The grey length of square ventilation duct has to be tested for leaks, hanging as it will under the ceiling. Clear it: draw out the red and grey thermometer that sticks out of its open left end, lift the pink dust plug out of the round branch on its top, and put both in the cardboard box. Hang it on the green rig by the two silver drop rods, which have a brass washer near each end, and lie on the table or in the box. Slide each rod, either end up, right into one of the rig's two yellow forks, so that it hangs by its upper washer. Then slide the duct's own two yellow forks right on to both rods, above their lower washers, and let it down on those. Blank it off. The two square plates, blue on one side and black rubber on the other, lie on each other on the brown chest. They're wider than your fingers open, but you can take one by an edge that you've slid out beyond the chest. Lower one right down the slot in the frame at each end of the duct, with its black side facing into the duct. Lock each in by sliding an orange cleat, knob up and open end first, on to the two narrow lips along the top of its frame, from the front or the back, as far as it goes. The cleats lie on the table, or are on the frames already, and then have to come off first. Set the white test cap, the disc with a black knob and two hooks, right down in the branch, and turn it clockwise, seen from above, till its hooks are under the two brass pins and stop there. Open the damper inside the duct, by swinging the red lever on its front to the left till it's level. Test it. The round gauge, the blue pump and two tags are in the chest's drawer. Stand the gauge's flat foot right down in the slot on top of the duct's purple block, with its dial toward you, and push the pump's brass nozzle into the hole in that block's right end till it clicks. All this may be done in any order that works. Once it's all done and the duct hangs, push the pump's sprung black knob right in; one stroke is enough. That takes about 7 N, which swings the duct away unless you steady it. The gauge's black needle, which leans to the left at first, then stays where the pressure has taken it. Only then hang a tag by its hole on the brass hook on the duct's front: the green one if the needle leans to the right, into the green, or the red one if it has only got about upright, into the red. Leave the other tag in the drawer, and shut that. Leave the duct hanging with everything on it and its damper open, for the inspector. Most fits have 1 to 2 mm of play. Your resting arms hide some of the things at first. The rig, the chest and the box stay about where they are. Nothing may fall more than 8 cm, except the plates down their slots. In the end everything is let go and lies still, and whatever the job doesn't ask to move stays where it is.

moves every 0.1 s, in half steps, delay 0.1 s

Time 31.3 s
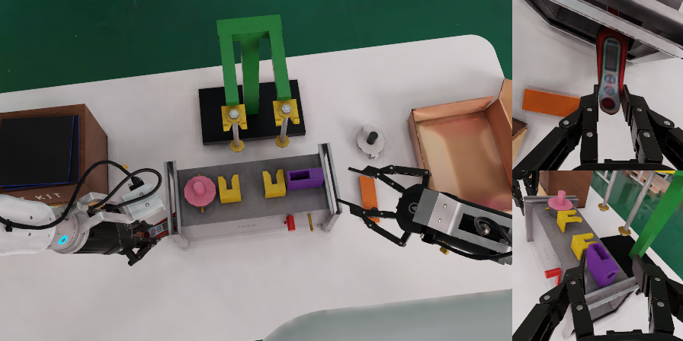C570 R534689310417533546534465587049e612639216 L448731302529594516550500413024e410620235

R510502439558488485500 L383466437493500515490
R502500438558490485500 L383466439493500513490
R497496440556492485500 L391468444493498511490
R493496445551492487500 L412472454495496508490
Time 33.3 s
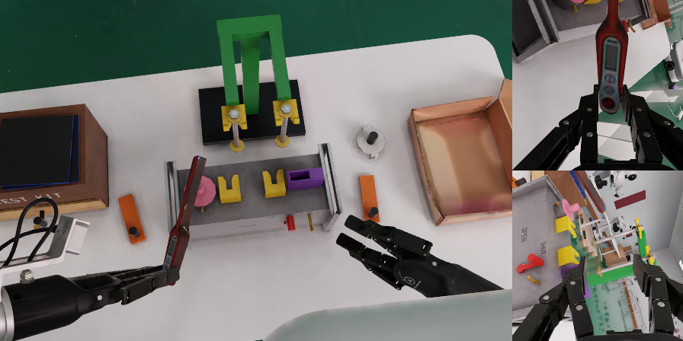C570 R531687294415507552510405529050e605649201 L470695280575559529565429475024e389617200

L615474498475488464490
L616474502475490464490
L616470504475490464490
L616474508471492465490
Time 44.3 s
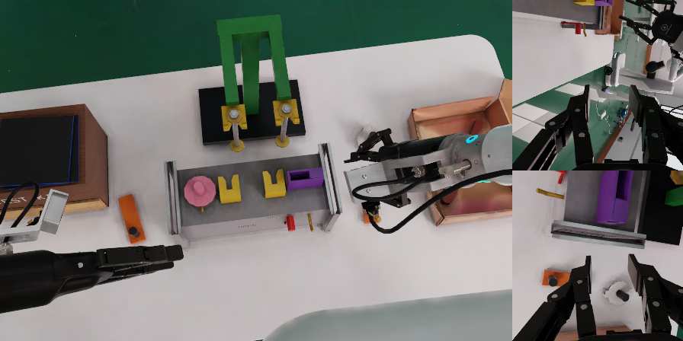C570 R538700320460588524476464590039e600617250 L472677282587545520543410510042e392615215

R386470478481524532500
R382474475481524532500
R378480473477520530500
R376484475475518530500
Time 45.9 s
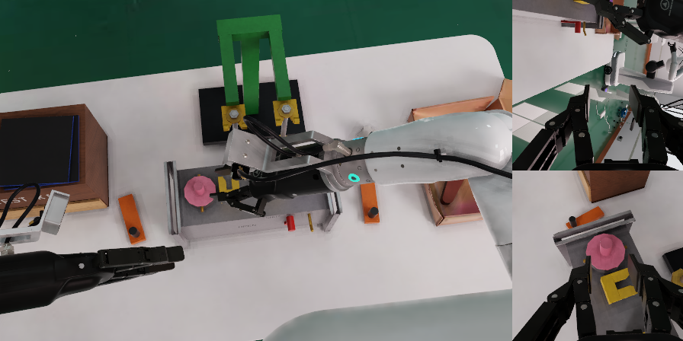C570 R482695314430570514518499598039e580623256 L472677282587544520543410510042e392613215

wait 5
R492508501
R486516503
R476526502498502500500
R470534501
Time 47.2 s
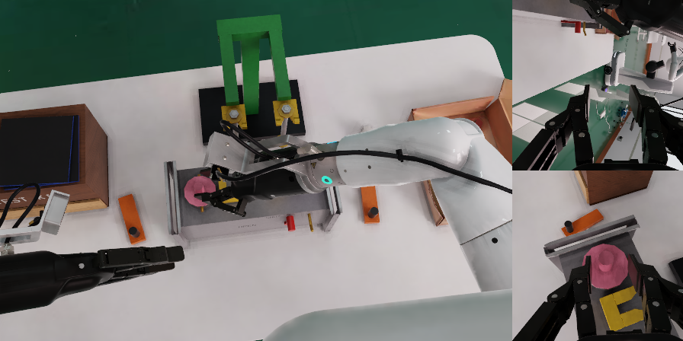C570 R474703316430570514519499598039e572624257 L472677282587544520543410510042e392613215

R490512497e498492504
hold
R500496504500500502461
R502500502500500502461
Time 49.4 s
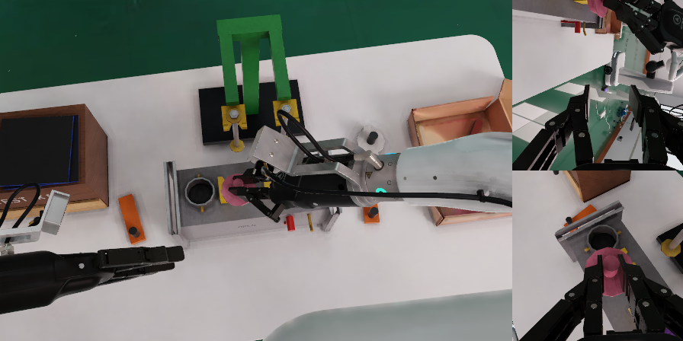C570 R494690313432570521535506593017e596620251 L472677282587544520543410510043e392612215

R635492558491530493490
R631494558491532493490
R632502556495534493490
R630508556497536492490
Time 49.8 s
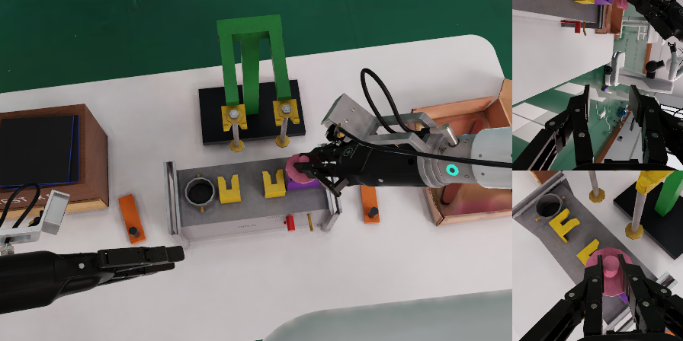C570 R520690323440574529555512583017e605615247 L472677282587544520543410510043e392612215

R630520552499536492490
R626528552501536492490
R624538547501538492490
R620542547503538492490
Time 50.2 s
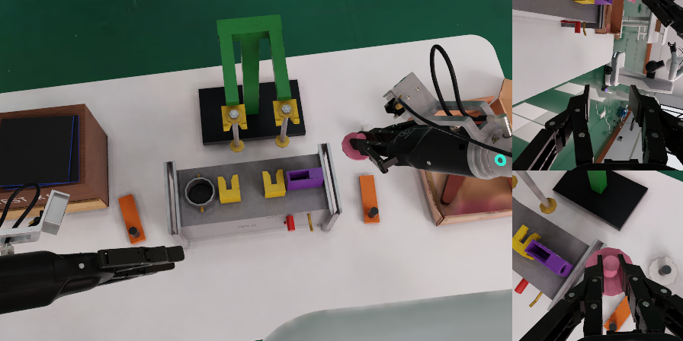C570 R544693334453577543575510565017e612614242 L472677282587544520543410510043e392612215

R617548543505538494490
R617554541505538494490
R615560536507538495490
R611560538509538495490
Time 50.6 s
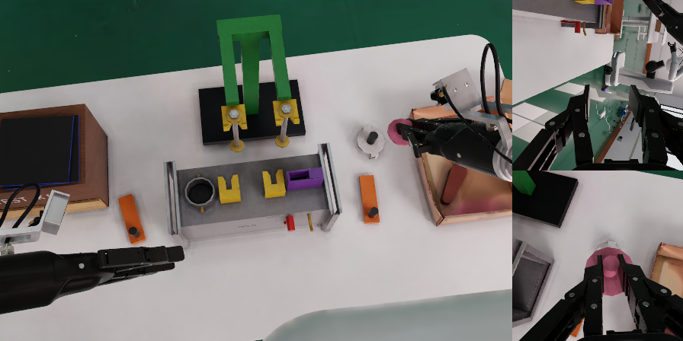C570 R570703346472576559592505538017e615618236 L472677282587544520543410510043e392612215

R608566532509538495490
R602566531510538495490
R576574525510530497490
R557582517508522499490
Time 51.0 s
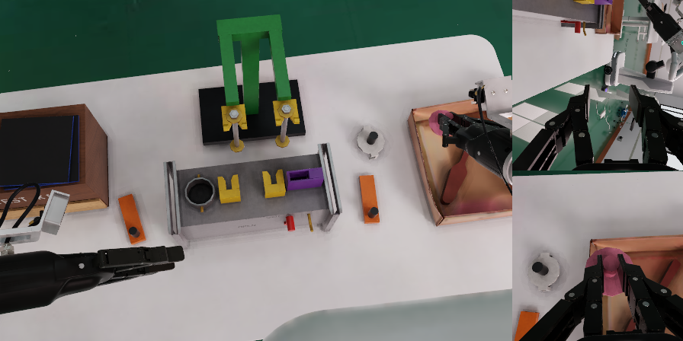C570 R590713354490572569599500514017e614625232 L472677282587544520543410510043e392612215

R526580504504512500490
R502572498
R490564499
R492558499e463526511
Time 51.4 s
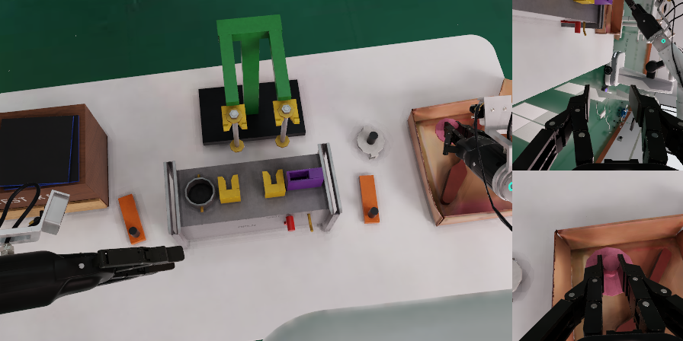C570 R597728355496570572600499507017e608633231 L472677282587544520543410510043e392612215

R490544501e467522509
R488534501
R490516501
R494502503
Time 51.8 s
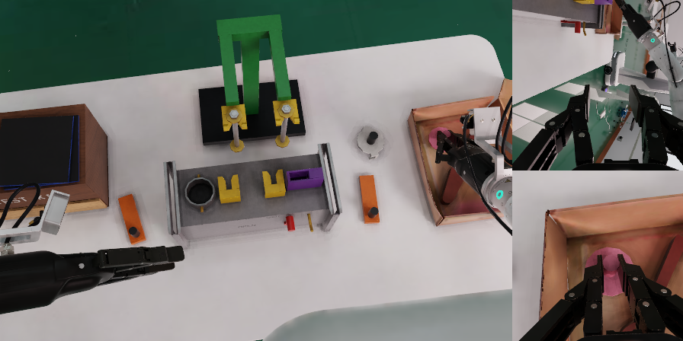C570 R596737355496570571600500506017e603636233 L472677282587544520543410510043e392612215

R498498504500500500516
R498498504500500500516
R498498502500500500514
R498500500500500500505
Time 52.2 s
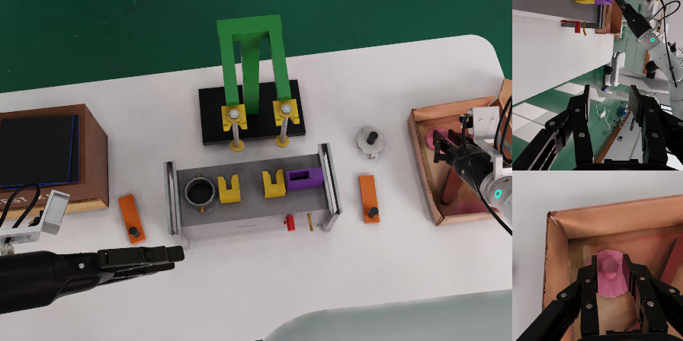C570 R596736355496570571600500506029e602636233 L472677282587544520543410510043e392612215

hold
hold
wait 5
R500490496 L492500497499498506500
R501480490 L486500497499496512500
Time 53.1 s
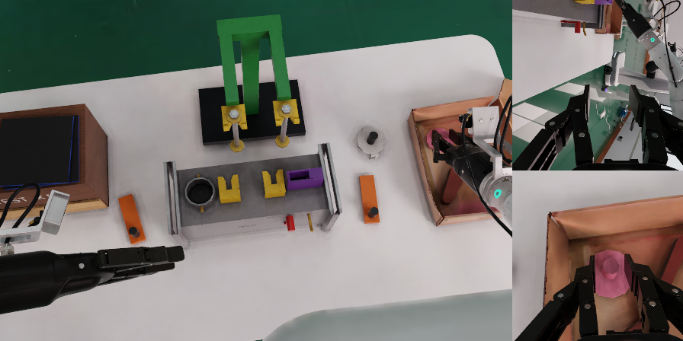C570 R594736355495570571600501506031e604636232 L472677282587546520544411511043e391611214

R507464485 L460500496496496526500
R514454477 L438502496493498535500
R492450475496492496507 L433494506497502536500
R472454475494486495507 L441490509497504532500
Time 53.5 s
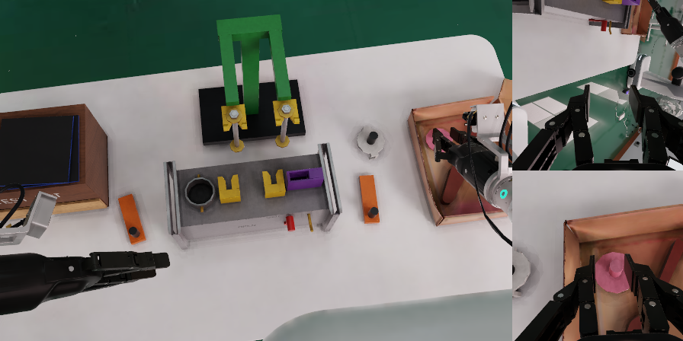C570 R593728352494570571600501507032e608635229 L464678280577562518559421517043e387604211

R438464480494478495505 L463490507498504522500
R413472482494470495500 L479490506499504512500
R403490483492468497500 L492496501499502506500
R408498492494472499500
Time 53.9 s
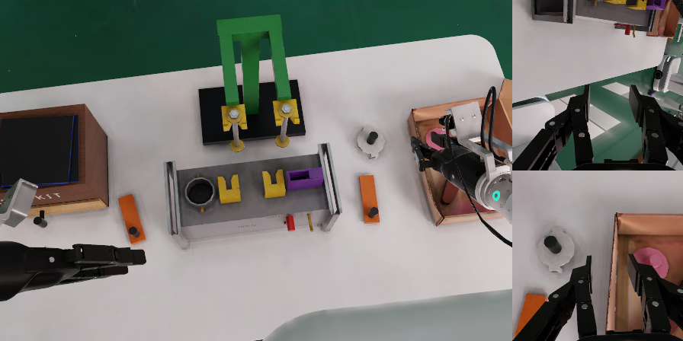C570 R576723346482575564596498529038e611631230 L456677281568572516570431517043e387598214

R424508499496478502500
R434514502498482502500 Le498486500
R461514509498492502500 Le498486500
R475510514 L497496506
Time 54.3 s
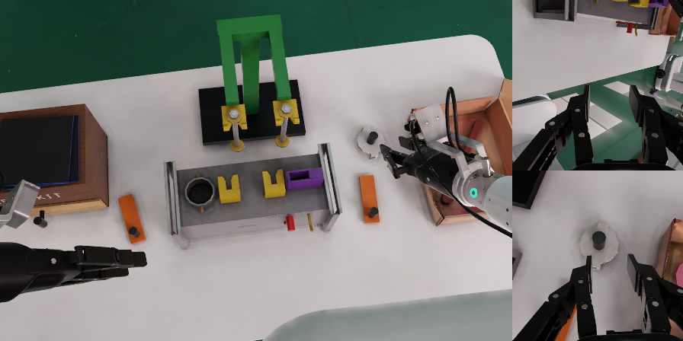C570 R564727345474576559591499541038e608630235 L456677281567572516570431517043e387596214

R489504511
R491498505 L499504494
R498498504 L500502496
hold
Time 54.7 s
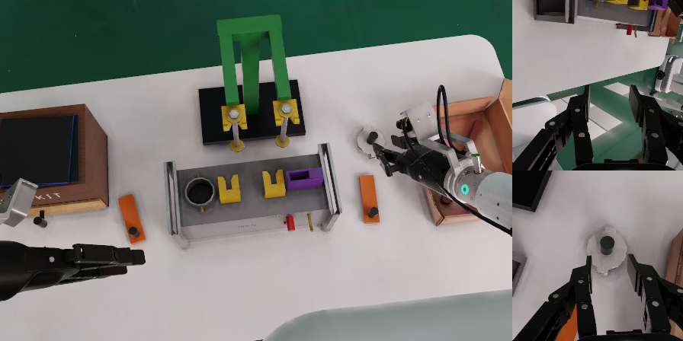C570 R562727346474576559591500540038e605631236 L456677281567572516570431517043e387596214

hold
hold
hold
hold
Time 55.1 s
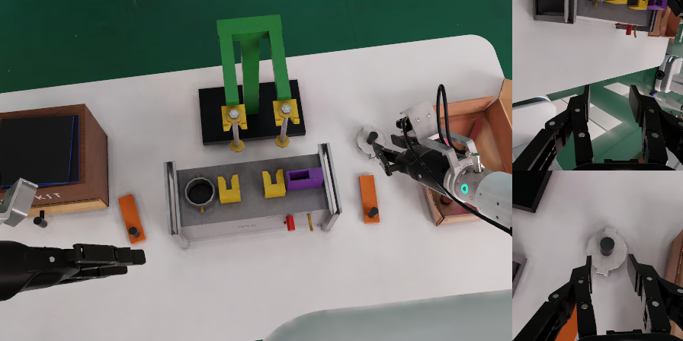C570 R562727347474576559591500540038e605631237 L456677281567572516570431517043e387596214

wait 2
R497506506500496500500
R495514512500494500500
R490522521500494502500
R484528527502492502500
R479526528
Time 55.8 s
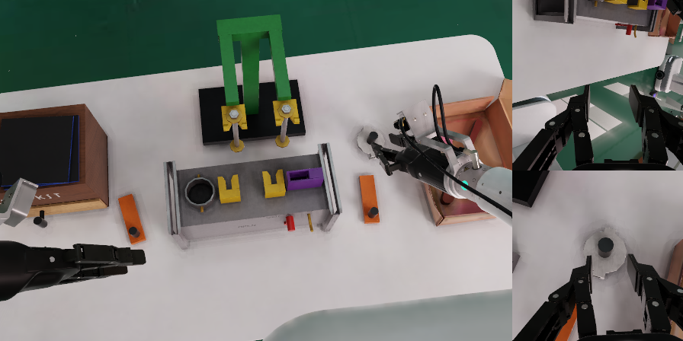C570 R562732350471576558588498547038e600631241 L456677281567572516570431517043e387596214

R474526526
R474520522
R476514518
R485504511
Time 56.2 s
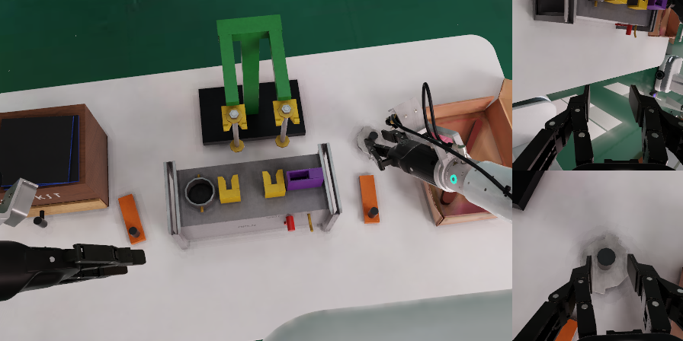C570 R560737353471576558588498547038e592632245 L456677281567572516570431517043e387596214

R490498505
R496496502500498502462
R498500500500498500462
R498498500498502502474
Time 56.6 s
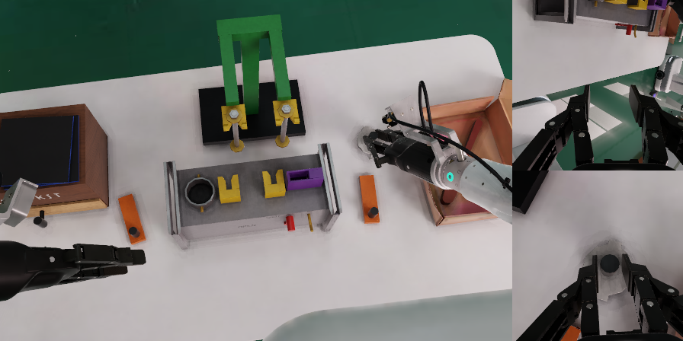C570 R559737354470576558588499547022e589632247 L456677281567572516570431517043e387596214

R496500500500500500482
R500502500500500500482
R502502498500500500482
hold
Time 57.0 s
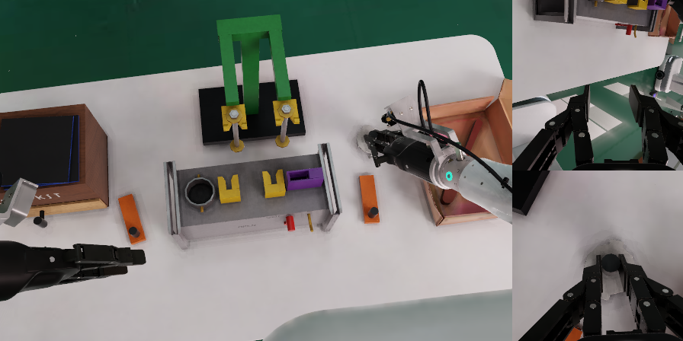C570 R558737354470576558588499547019e588632247 L456677281567572516570431517043e387596214

hold
R504502498
hold
hold
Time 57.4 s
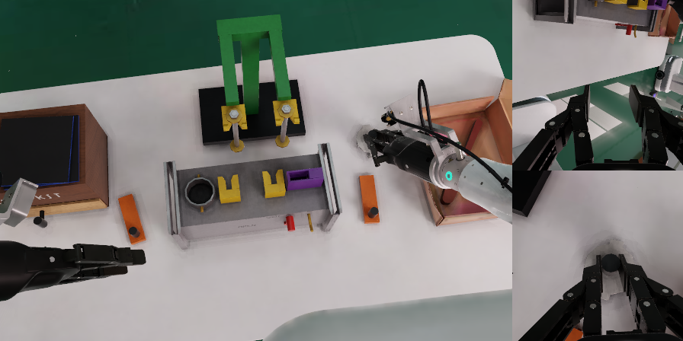C570 R558737354470576558588499547019e589632247 L456677281567572516570431517043e387596214

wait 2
R500488500
R500474500
R500444498
R501420494500496498490
R488398481498488496490
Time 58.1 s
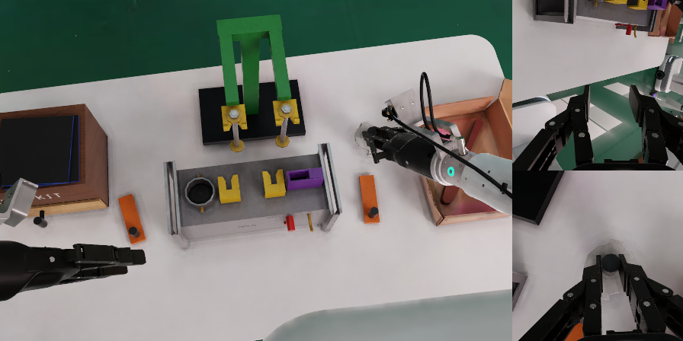C570 R555727353468576557588502547019e596628245 L456677281567572516570431517043e387596214

R476382472494484495490
R459378466494478495490
R451378463494478497490
R436392454492478499490
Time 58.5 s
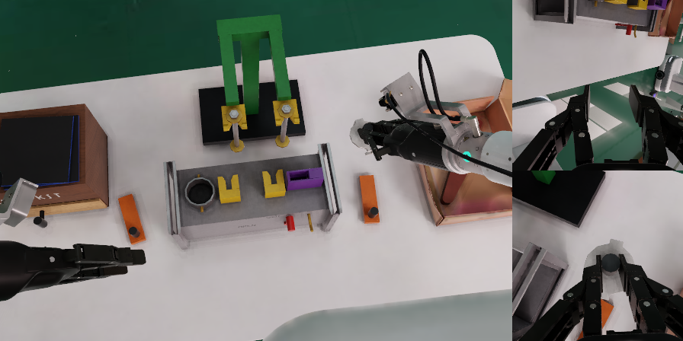C570 R548709345464580548582503557019e604619246 L456677281567572516570431517043e387596214

R426400451492478501490
R411416444492476501490
R399430441494474501490
R385450439494472503490
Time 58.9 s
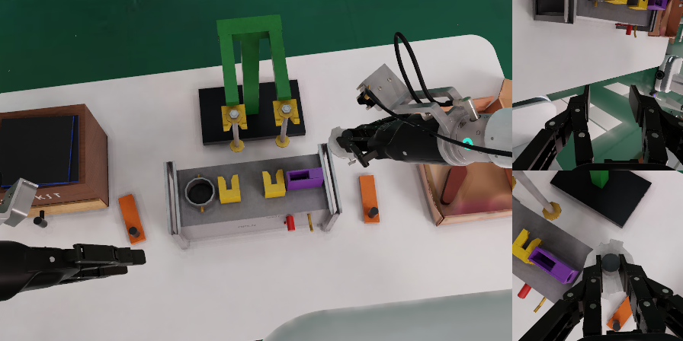C570 R534692332457583536572508569019e603609251 L456677281567572516570431517043e387596214

R379466441494472503490
R370482444498472504490
R364492448499474506490
R361504455503476506490
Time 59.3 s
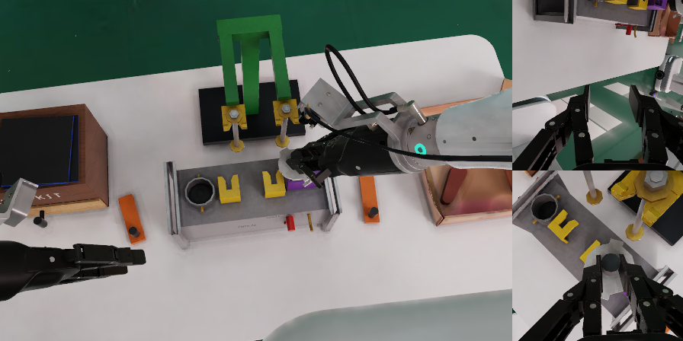C570 R508686320449583523556512582019e594608257 L456677281567572516570431517043e387596214

R357512463509478507490
R364522476516482505490
R373528487520484506490
R400534495518488506490
